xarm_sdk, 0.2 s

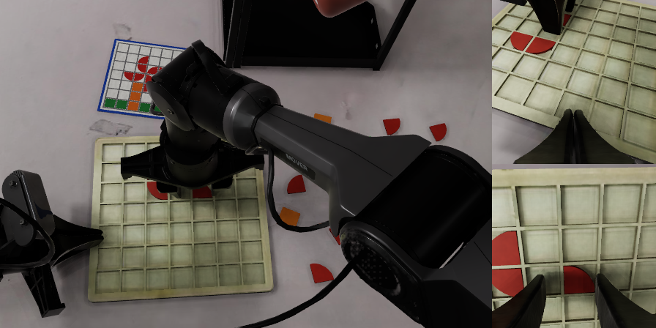R 320 -14 21, 5 -7 -100, 5 -100 7, 38. L 251 111 15, 30 -78 -55, -93 -37 2, 0. Camera 5 -1 702, 45 -10 -89, -3 -99 10
right.set_servo_cartesian([320.4, -14.5, 21.1, 176.0, -2.7, 3.2])
right.set_gripper_position(320)
left.set_servo_cartesian([251.1, 111.5, 15.2, 178.3, -56.5, -67.1])
left.set_gripper_position(0)

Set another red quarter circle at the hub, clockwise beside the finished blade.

right.set_servo_cartesian([316.9, -37.5, 37.5, 176.3, -4.4, 4.2])
right.set_gripper_position(324)
left.set_servo_cartesian([238.3, 125.1, -8.2, 175.4, -50.1, -64.5])
